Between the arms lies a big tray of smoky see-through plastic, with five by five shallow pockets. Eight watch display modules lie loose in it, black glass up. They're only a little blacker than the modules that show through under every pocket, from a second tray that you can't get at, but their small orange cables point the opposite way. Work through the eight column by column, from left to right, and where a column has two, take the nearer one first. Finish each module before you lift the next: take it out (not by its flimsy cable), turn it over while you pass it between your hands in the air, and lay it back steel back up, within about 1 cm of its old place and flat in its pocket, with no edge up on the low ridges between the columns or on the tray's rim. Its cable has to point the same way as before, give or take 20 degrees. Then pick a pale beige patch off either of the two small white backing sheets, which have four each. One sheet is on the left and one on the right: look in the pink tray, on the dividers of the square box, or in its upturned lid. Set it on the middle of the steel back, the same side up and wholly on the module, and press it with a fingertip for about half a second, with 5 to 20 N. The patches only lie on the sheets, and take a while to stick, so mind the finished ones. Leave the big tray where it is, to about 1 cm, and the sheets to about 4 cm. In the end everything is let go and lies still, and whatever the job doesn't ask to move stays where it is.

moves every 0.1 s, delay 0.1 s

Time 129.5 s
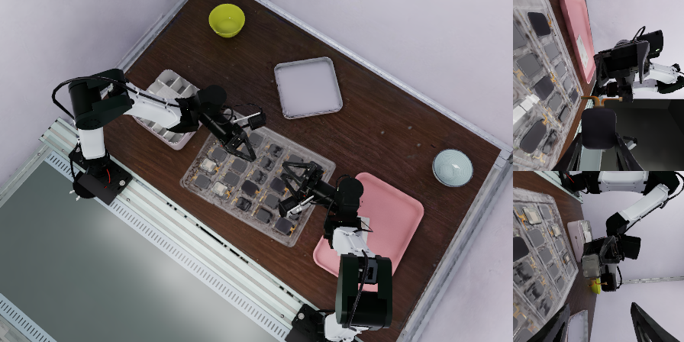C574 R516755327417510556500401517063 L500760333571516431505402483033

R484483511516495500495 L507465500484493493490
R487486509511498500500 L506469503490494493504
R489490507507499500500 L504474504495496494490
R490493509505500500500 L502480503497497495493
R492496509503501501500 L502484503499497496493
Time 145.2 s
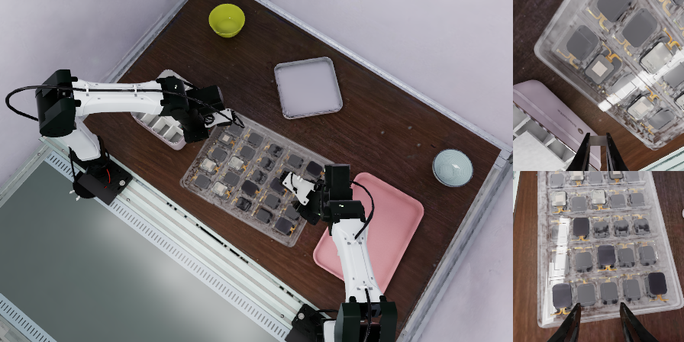C574 R529768310459585532558497581041 L463774357514599503519500402016

R531495464497498499500 L530490487504520497500
R531495462497498499500 L531490485504522497500
R522496469497497500500 L527489488504518497500
R511497478498496500500 L527489486504520497500
R500499486498495501500 L528489485504521497500
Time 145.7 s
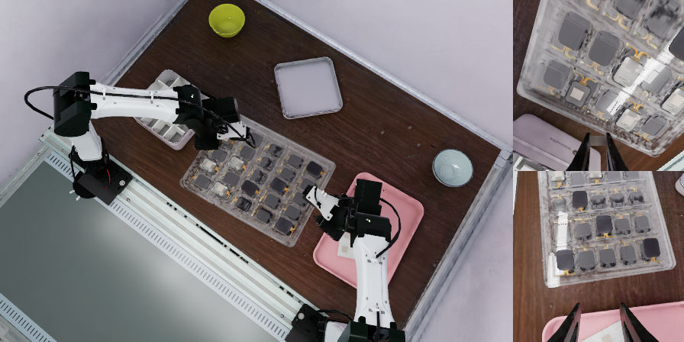C574 R542766300461587531560498580041 L472776352514599502495502400016

R497500491498496501500 L533489482504525497500
R497500493499497501500 L534491479504527498500
R497499494 L530493479504526499500
R497499495 L527494480503525500500
R497499495 L519499484503521502500
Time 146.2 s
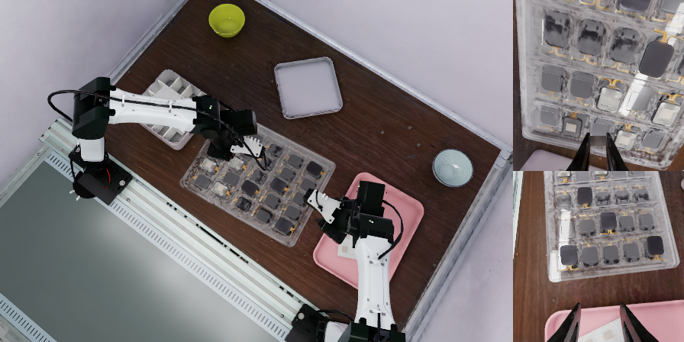C574 R542766298460587529558499581041 L484777345516599501467506406016

R498499496 L513504488502517504500
R499499498 L505508492501512506500
L500509495501507506500
L498506497501504505500
L498500497501502503500
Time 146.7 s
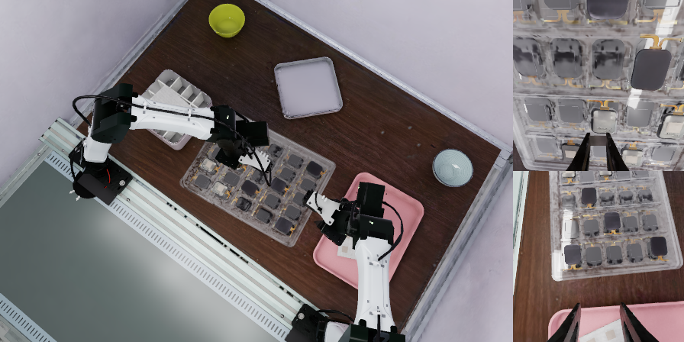C574 R542765297459587529557500582041 L488784342510600500451505413016

L499497497500502503500
L499497498
L499498498500501503500
L499498498
L499499498500500503500
